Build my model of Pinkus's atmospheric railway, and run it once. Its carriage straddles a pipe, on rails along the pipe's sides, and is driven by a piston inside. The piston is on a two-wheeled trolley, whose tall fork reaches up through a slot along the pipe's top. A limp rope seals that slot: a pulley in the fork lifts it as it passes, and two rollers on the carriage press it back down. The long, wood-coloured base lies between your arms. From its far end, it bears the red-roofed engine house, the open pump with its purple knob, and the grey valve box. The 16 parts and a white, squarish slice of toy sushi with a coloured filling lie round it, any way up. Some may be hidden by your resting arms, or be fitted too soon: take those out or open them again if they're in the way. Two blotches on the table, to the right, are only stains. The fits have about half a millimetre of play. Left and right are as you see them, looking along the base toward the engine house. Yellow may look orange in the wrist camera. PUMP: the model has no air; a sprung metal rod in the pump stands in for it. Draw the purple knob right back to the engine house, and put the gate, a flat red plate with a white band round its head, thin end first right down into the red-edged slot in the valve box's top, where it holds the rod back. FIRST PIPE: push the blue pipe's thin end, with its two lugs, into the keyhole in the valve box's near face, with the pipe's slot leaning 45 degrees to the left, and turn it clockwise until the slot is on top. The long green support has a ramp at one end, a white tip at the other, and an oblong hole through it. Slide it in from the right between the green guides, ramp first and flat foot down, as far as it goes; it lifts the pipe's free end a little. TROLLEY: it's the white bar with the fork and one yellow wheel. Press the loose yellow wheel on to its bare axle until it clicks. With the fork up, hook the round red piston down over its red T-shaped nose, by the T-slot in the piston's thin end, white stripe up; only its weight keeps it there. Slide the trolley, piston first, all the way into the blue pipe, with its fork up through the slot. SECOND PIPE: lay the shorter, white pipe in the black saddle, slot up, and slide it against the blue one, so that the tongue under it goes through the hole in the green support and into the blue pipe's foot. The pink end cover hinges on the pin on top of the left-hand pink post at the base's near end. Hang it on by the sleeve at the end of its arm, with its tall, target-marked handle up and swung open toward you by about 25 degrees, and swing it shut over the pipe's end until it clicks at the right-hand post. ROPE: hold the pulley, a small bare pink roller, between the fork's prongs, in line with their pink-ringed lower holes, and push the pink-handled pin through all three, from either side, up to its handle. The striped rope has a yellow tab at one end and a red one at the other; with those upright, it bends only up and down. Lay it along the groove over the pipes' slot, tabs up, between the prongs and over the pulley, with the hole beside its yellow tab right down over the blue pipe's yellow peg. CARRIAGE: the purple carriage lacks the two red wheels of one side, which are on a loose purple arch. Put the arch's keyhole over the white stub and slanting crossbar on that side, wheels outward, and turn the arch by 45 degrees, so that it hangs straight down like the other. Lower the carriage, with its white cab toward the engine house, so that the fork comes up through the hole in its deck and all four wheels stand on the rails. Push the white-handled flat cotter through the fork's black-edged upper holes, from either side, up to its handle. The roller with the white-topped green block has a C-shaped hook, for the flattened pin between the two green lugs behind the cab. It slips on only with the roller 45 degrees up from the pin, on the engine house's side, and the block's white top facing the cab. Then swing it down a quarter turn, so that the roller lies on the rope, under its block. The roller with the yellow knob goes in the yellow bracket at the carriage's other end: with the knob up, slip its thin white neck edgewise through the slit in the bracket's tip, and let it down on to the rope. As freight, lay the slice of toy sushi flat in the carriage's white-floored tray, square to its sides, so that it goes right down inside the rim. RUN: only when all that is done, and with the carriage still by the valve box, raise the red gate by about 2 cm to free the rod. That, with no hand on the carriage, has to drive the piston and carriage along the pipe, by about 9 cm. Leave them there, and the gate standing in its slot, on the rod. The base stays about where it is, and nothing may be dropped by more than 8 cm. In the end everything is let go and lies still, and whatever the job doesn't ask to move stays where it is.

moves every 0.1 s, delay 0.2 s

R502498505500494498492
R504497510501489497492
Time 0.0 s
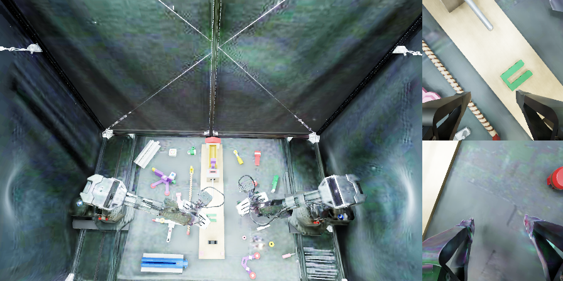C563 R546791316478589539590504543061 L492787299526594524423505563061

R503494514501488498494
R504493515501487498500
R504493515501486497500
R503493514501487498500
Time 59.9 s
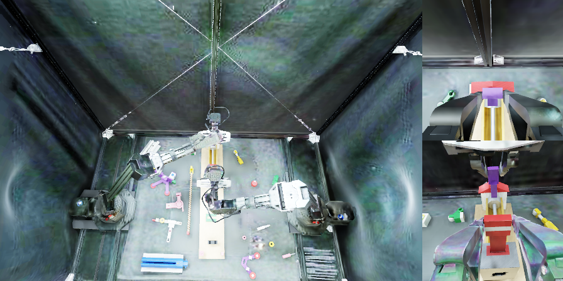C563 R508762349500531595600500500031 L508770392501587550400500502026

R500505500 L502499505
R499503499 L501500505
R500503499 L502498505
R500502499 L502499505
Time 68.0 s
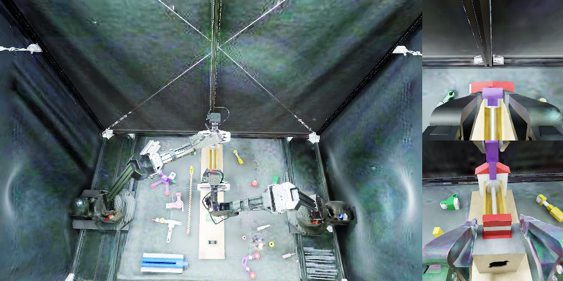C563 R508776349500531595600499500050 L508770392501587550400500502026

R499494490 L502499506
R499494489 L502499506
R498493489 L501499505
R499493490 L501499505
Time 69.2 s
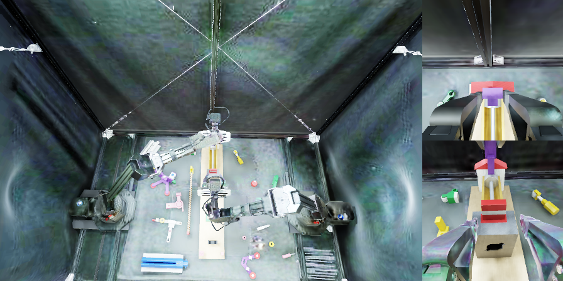C563 R509775342501531595600498500050 L508770392501587550400500502026

R496493495 L502499502
R496493496 L502499500
R496494496 L502499501
R496494496
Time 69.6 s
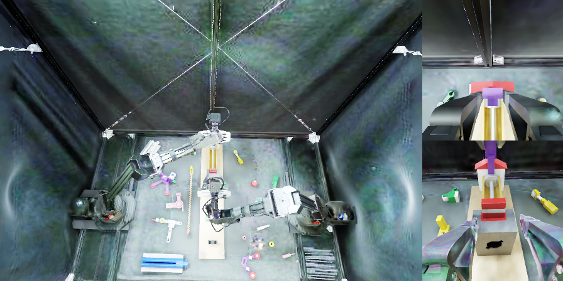C563 R509775341501530595600498500050 L508770392501587550400500502026

R497494497
R498496498
hold
hold
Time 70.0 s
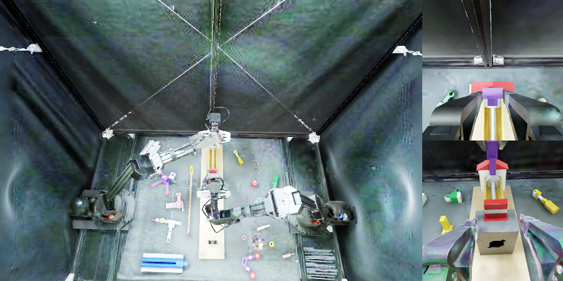C563 R508773340500531595600499500050 L508770392501587550400500502026

hold
L501498500501500500520
L499499500501500500520
L499499500501500500517
L498498500
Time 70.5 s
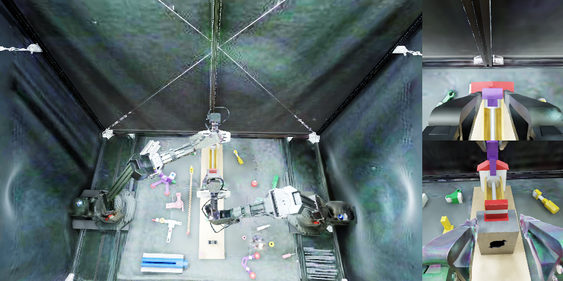C563 R508773340500531595600500500050 L508771392501586550400500502035

L498490497
L498484494
L499474488
L501463483
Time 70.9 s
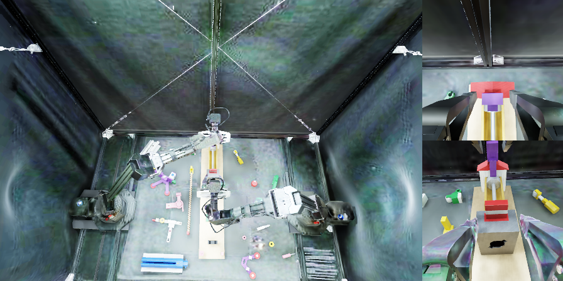C563 R508773340500531595600500500050 L508772392500587550400499502044

L502465487
L502475493
L501484498
L500486500
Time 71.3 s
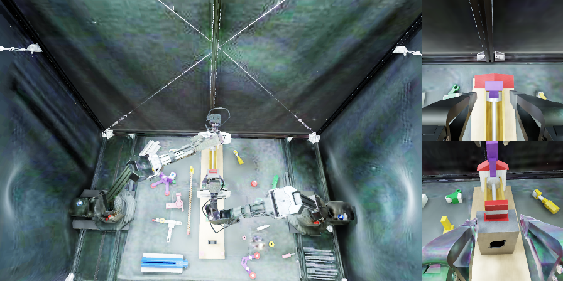C563 R508773340500531595600500500050 L508766387499587550400498501044

L500487500
L500487500
L500489500
L500493500
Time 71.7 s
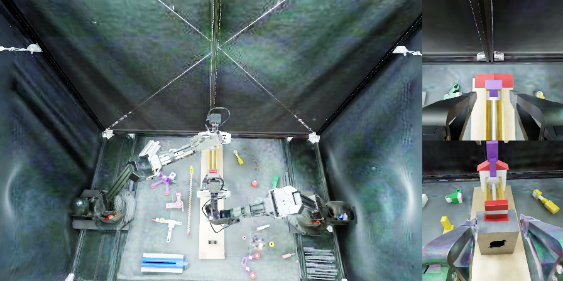C563 R508773340500531595600500500050 L508765387500587550400499501044

L500497499
hold
hold
hold
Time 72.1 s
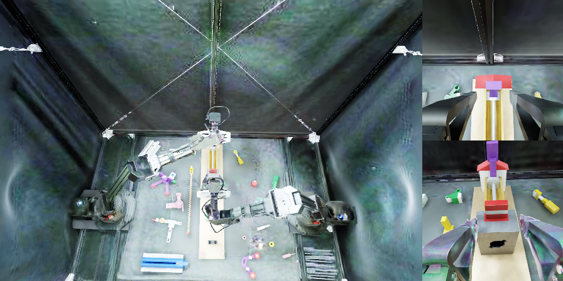C563 R508773340500531595600500500050 L508762387501586551400500501044

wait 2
L495494487498504501500
L490489474497508502500
L487485465496510503500
L487487461496511504500
L486489461496511505500
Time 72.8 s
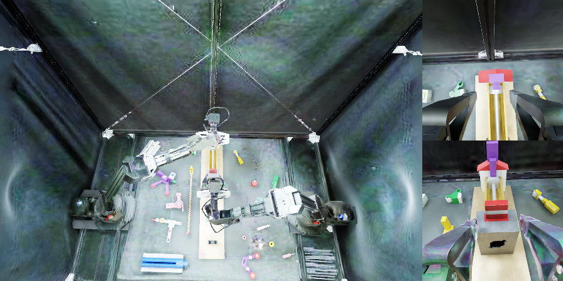C563 R508773340500531595600500500050 L506759382503587549400499507044

L485490462496510505500
L485491462495510505500
L484491463495510505500
L484491462495511505500
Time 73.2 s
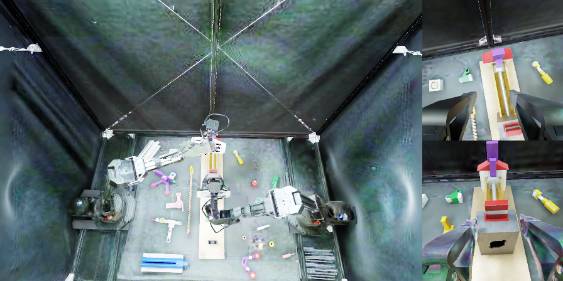C563 R508773340500531595600500500050 L501752369506589546402496520044

L484491462496511505500
L485491461496511506500
L485492461495510506500
L485493462495510506500
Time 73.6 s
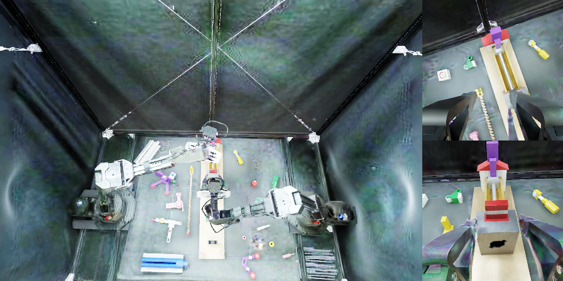C563 R508773340500531595600500500050 L496746356508591541406493534044

L485493462495510506500
L485493462496511506500
L485493462496511506500
L485493462495510506500
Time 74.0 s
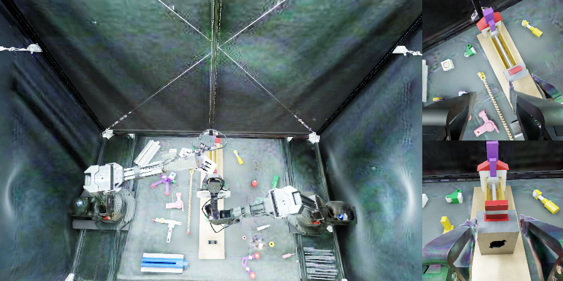C563 R508773340500531595600500500050 L491740343509593537412491546044

L486493462495510506500
L485497462495511507500
L485500461496512507500
L486502460496511507500
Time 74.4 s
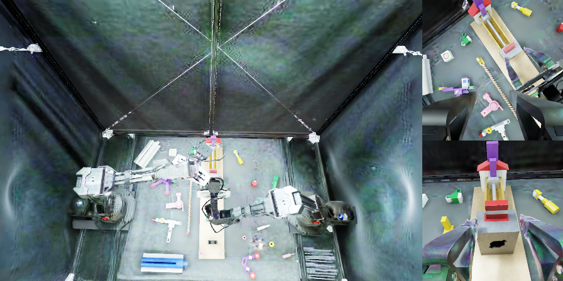C563 R508773340500531595600500500050 L486734330510594531419489558044

L486509460495511507500
L485515460495512507500
L485519461496512507500
L487525462496512507500
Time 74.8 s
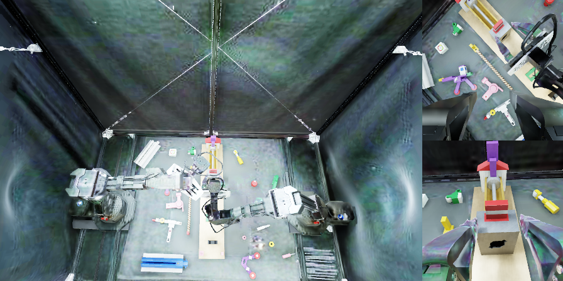C563 R508773340500531595600500500050 L480732317510596526429489569044

L488529463496512507500
L488532464496511507500
L488533465496511507500
L487534466496511507500
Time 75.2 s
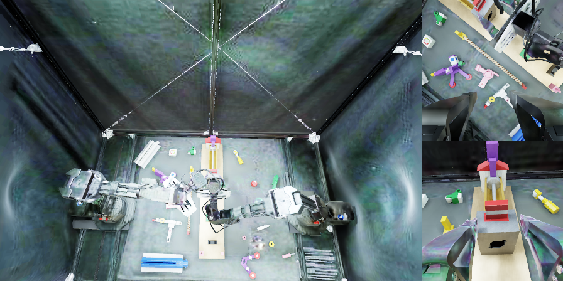C563 R508773340500531595600500500050 L475737304509598520441489580044

L487534466497510507500
L487534466497510507500
L487534465497511507500
L486534465497511507500
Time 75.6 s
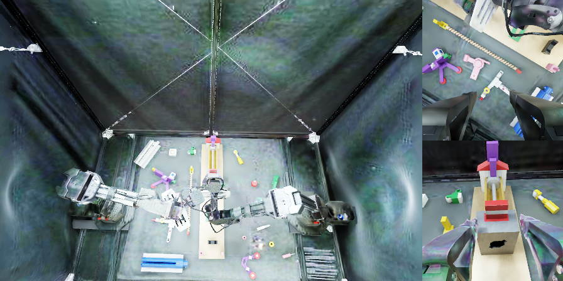C563 R508773340500531595600500500050 L471745292507599515453490587044

L486533465497511507500
L486534466497510507500
L486535466497510508500
L486537466497511508500
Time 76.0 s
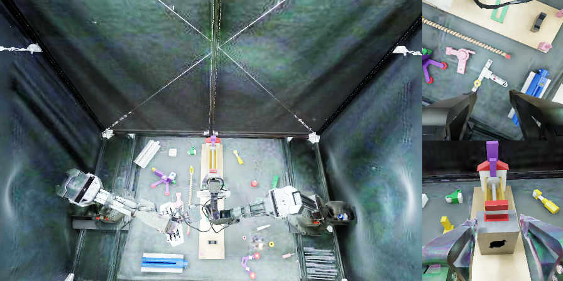C563 R508773340500531595600500500050 L467753280505599510465492593044

L485537465497511508500
L484537465498511508500
L484537466498510508500
L484537466498510508500
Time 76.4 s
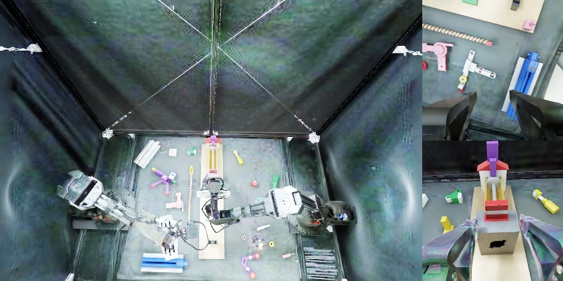C563 R508773340500531595600500500050 L463761268502600505479495598044

L485536469498509508500
L488529478500507507500
L489526483500505507500
L490525485500504506500
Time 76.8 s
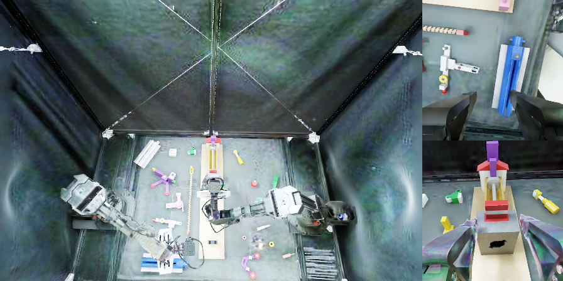C563 R508773340500531595600500500050 L459769257498600502492498600044

L490524486500504506500
L490523488501504506500
L492521490501503505500
L493520492501502505500
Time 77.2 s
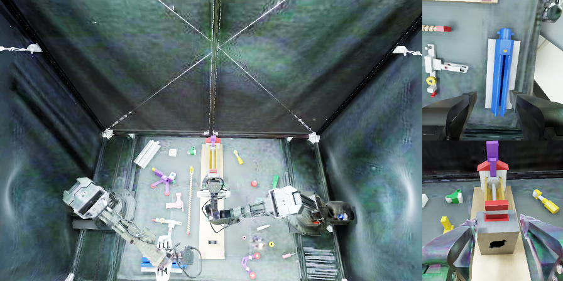C563 R508773340500531595600500500050 L456773251496600500498500600044

L493518493501502505500
L493517494501502505500
L493518494501502505500
L493517494501502505500
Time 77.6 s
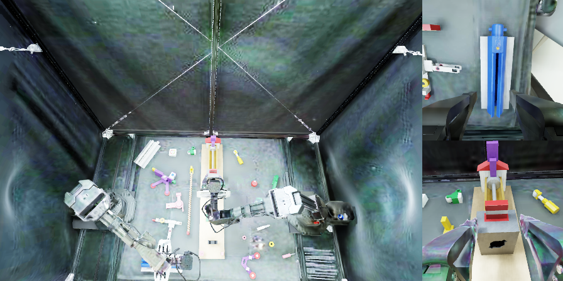C563 R508773340500531595600500500050 L455775248495600499502501600044

L494516496501501504500
L495514499502500504500
L496512501502499504500
L496512501502499504500
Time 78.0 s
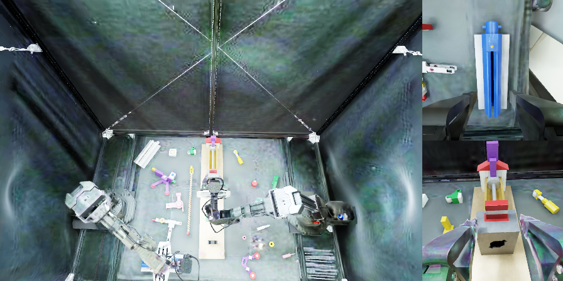C563 R508773340500531595600500500050 L454776246494600499504501600044

L496513502502499504500
L496513501502499504500
L497509501501499503500
L498506501
L499503501
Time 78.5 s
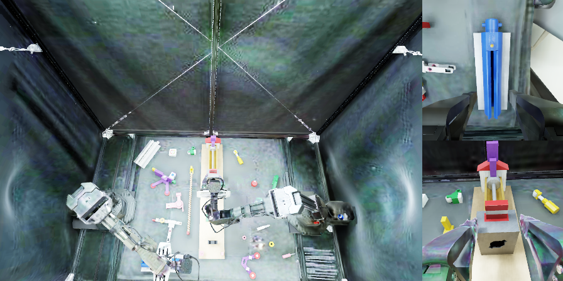C563 R508773340500531595600500500050 L454778246492600500504500600044

hold
hold
hold
hold
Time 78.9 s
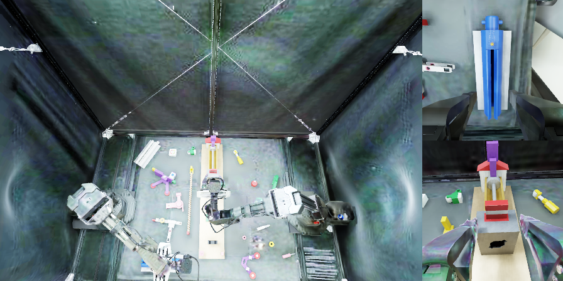C563 R508773340500531595600500500050 L453780246491600500504500600044

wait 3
L499509500
L499516500
L499519499
L499516499
L499513498
L499511498
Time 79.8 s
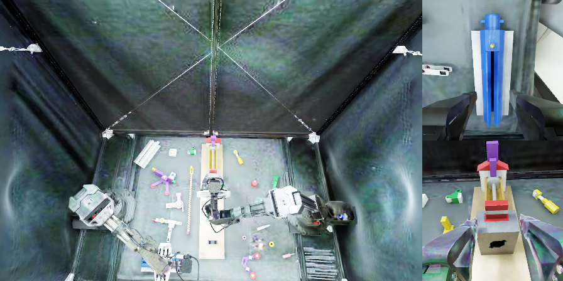C563 R508773340500531595600500500050 L453784246491600500504500600044

L498510499
L498506499
L499505499
L499507498
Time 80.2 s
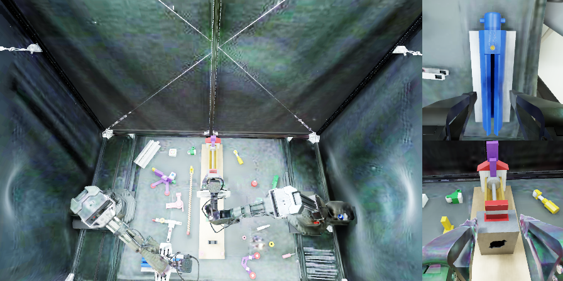C563 R508773340500531595600500500050 L453788246491600500503500600044

L498508499
L498505499
L498502499
L499500498
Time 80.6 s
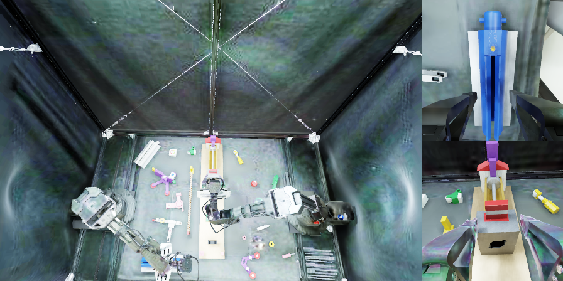C563 R508773340500531595600500500050 L453791246491600500503500600044

hold
L499500498
L499500499
L499500499
L499500499
L499500499
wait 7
L500500500501500500460
L500500500500500500460
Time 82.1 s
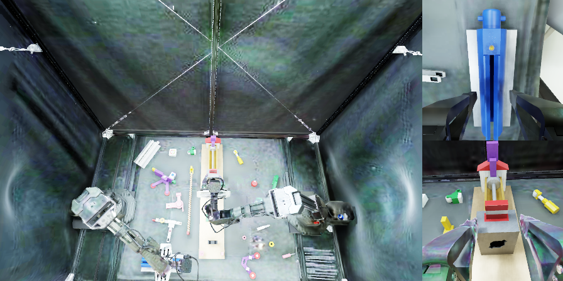C563 R508773340500531595600500500050 L453791246491600500504500600044

L500500500500500500470
L501500500500499500480
L501500500500499500480
L501500500500500500480
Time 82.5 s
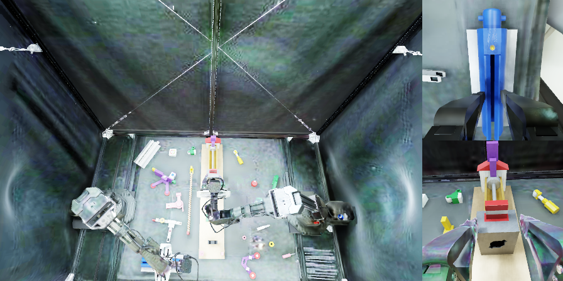C563 R508773340500531595600500500050 L452791246491600500504500600021

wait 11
R502501499496498498500 L500494500
R503502499491496497500 L500487499
R504502499488495496500 L500483500
R505503499487495496500 L501479499
R506504500486495495500 L502476499
R507504500487495496500 L502475499
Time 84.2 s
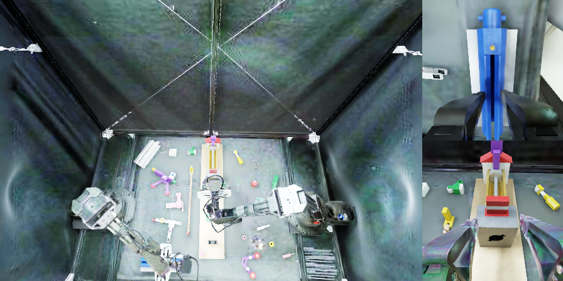C563 R508773339496540591600496506050 L452789246489599502504499600021

R507504500487494497500 L506480504496495497490
R506504500488494497500 L509485508494491496490
R505504500488494498500 L512487512492489495490
R505505501491496498500 L509491512494490496490
